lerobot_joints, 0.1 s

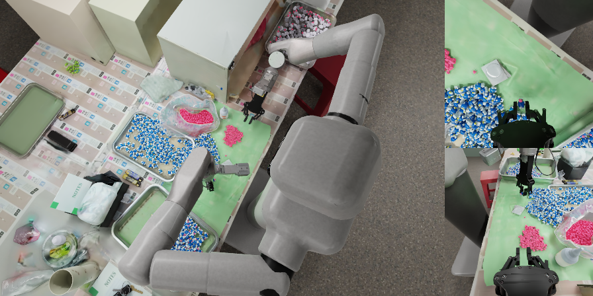R joints 49 83 -94 -94 45 -29 52, 258 -247 73, 0 85 -53, 100 0 0, 15. L joints -90 24 116 -111 -10 29 -60, 276 41 37, -6 -5 -100, -59 81 -1, 17. Camera 147 189 1106, 14 -26 -96, -88 -48 0
{"right_j1.pos": 48.8, "right_j2.pos": 82.5, "right_j3.pos": -93.7, "right_j4.pos": -94.4, "right_j5.pos": 44.5, "right_j6.pos": -29.5, "right_j7.pos": 51.7, "right_grip.pos": 22, "left_j1.pos": -90.0, "left_j2.pos": 24.5, "left_j3.pos": 115.9, "left_j4.pos": -110.6, "left_j5.pos": -9.8, "left_j6.pos": 28.8, "left_j7.pos": -59.9, "left_grip.pos": 25}

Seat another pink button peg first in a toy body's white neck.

{"right_j1.pos": 48.8, "right_j2.pos": 82.5, "right_j3.pos": -93.7, "right_j4.pos": -94.3, "right_j5.pos": 44.6, "right_j6.pos": -29.5, "right_j7.pos": 51.7, "right_grip.pos": 21, "left_j1.pos": -88.5, "left_j2.pos": 23.8, "left_j3.pos": 117.1, "left_j4.pos": -109.2, "left_j5.pos": -8.9, "left_j6.pos": 28.5, "left_j7.pos": -58.8, "left_grip.pos": 15}
